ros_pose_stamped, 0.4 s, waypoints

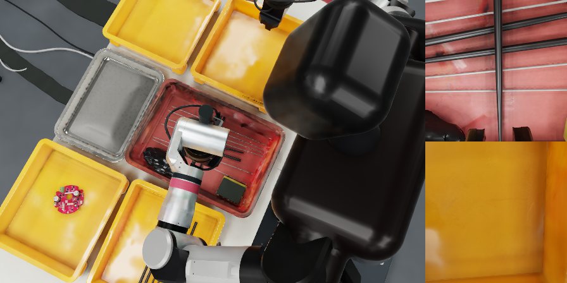R 252 -424 156, -1 -3 -100, -9 -100 3, 45. L 274 45 95, 1 0 -100, -100 1 -1, 17. Camera 166 204 1104, 9 -20 -97, -91 -42 0
right_pose: {position: {x: 0.2520, y: -0.4243, z: 0.1555}, orientation: {x: 0.999, y: -0.044, z: -0.003, w: 0.014}}
right_gripper: {position: 0.0446}
left_pose: {position: {x: 0.2735, y: 0.0450, z: 0.0953}, orientation: {x: -0.705, y: 0.709, z: -0.002, w: 0.001}}
left_gripper: {position: 0.0173}

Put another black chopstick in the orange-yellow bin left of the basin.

left_pose: {position: {x: 0.2716, y: 0.0302, z: 0.0444}, orientation: {x: -0.705, y: 0.709, z: -0.002, w: -0.001}}
left_gripper: {position: 0.0164}
